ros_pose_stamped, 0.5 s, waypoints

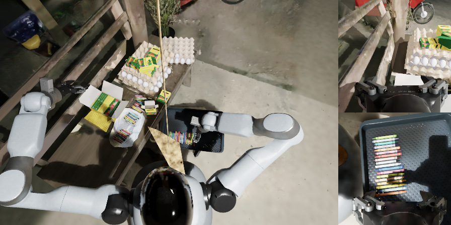R 376 -207 -1, 9 17 -98, 93 -37 2, 102. L 655 439 321, 74 -33 -58, -40 -92 2, 102. Camera 6 -18 1156, 43 -3 -90, -10 -99 -2
right_pose: {position: {x: 0.3763, y: -0.2073, z: -0.0011}, orientation: {x: -0.823, y: -0.560, z: -0.085, w: 0.046}}
right_gripper: {position: 0.1018}
left_pose: {position: {x: 0.6547, y: 0.4395, z: 0.3213}, orientation: {x: 0.872, y: -0.176, z: 0.445, w: 0.101}}
left_gripper: {position: 0.1018}

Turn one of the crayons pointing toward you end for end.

right_pose: {position: {x: 0.3651, y: -0.2008, z: -0.0391}, orientation: {x: -0.786, y: -0.617, z: 0.018, w: -0.044}}
